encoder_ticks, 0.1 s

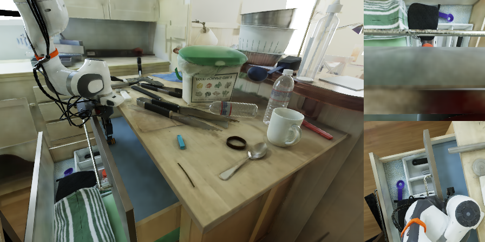R joints -4 32 10 -134 -20 164 40, 490 81 -161, 0 0 -100, 28 96 0, 42. Camera 197 -636 312, 66 59 -48, 68 -73 4
2005,2407,2162,528,1816,3910,2507,42

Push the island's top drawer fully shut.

2005,2405,2162,529,1810,3907,2509,42
